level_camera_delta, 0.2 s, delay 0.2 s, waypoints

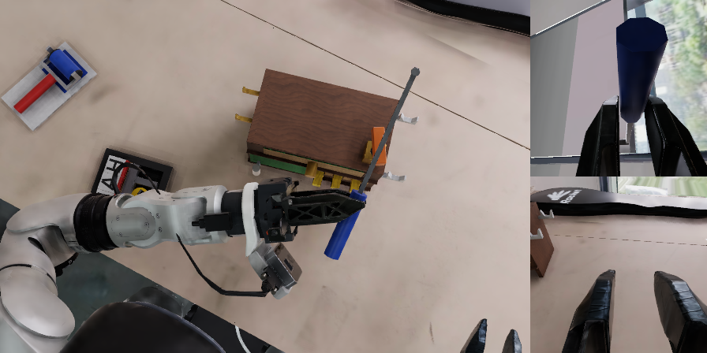R 251 691 -42, 33 21 92, 94 0 -34, 30. L 87 606 91, 97 -24 5, 21 91 35, 16. Camera 832, 0 98 19, 100 0 0

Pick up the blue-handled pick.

R500500500500500500499 L450512501509498489484
